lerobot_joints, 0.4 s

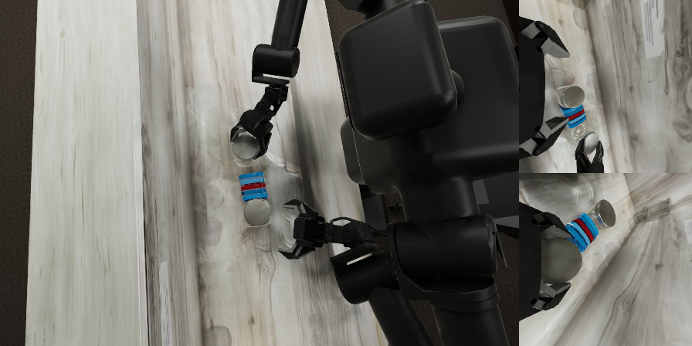R joints -26 -65 79 -128 -53 17 -24, 304 -87 133, 54 55 -64, 72 -70 0, 86. L joints 40 79 -26 -159 57 9 61, 231 172 251, 75 -18 -64, -23 -97 -1, 107. Camera 286 166 1024, -3 -19 -98, -99 12 0
{"right_j1.pos": -26.2, "right_j2.pos": -64.6, "right_j3.pos": 79.4, "right_j4.pos": -128.1, "right_j5.pos": -53.0, "right_j6.pos": 16.7, "right_j7.pos": -24.1, "right_grip.pos": 81, "left_j1.pos": 39.7, "left_j2.pos": 79.4, "left_j3.pos": -25.9, "left_j4.pos": -159.3, "left_j5.pos": 57.0, "left_j6.pos": 9.3, "left_j7.pos": 61.3, "left_grip.pos": 100}

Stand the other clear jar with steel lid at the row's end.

{"right_j1.pos": -25.5, "right_j2.pos": -62.5, "right_j3.pos": 80.0, "right_j4.pos": -127.8, "right_j5.pos": -52.6, "right_j6.pos": 17.2, "right_j7.pos": -26.4, "right_grip.pos": 69, "left_j1.pos": 39.7, "left_j2.pos": 79.4, "left_j3.pos": -25.9, "left_j4.pos": -159.3, "left_j5.pos": 57.0, "left_j6.pos": 9.3, "left_j7.pos": 61.3, "left_grip.pos": 100}
